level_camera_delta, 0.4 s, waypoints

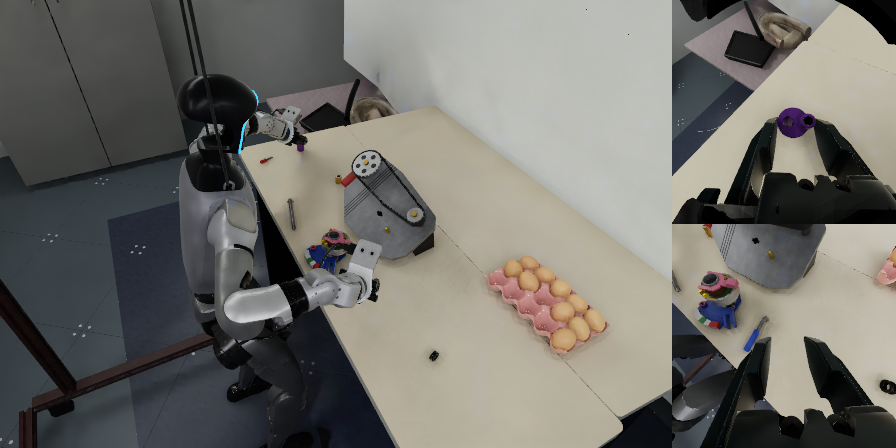R 65 755 650, 30 64 71, 91 3 -41, 35. L -119 816 1308, 43 62 65, 83 0 -55, 40. Camera 863, 0 67 74, 100 0 0

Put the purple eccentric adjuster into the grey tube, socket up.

R506500495498503498501 L517466458500527502460
